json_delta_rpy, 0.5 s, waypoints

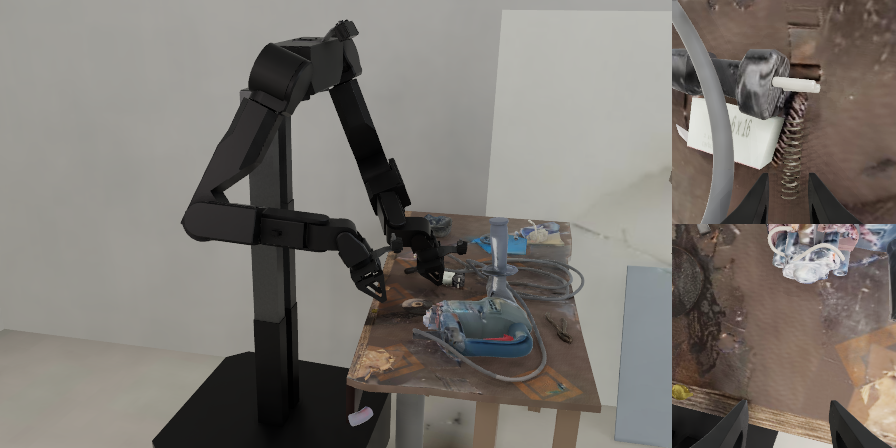R 373 -250 105, 47 17 -86, 33 -94 0, 45. L 464 43 24, 28 35 -90, 19 -93 -30, 21. Base. Camera 695 -1630 792, -28 90 -34, 95 30 0

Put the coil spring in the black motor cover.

{"right": {"position": {"x": 0.0, "y": -0.1, "z": 0.3}, "rotation": {"roll": -0.1, "pitch": 0.1, "yaw": 0.0}}, "left": {"position": {"x": 0.6, "y": 1.3, "z": -7.5}, "rotation": {"roll": 0.0, "pitch": -0.5, "yaw": 0.5}}}
